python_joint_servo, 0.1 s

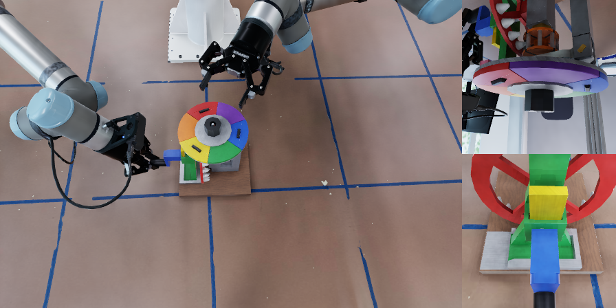R joints 42 -60 75 -34 128 -11, 522 -160 55, 3 51 -86, 100 -4 1, 23. L joints -19 -121 -100 -153 -52 -210, 499 21 305, 82 -51 -25, 53 85 0, 87. Camera 863 -5 804, -43 7 -90, 7 100 4
right.servo_j([0.737, -1.044, 1.309, -0.586, 2.232, -0.194])
right.gripper.move(0.023)
left.servo_j([-0.339, -2.107, -1.753, -2.675, -0.904, -3.657])
left.gripper.move(0.087)

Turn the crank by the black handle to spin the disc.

right.gripper.move(0.036)
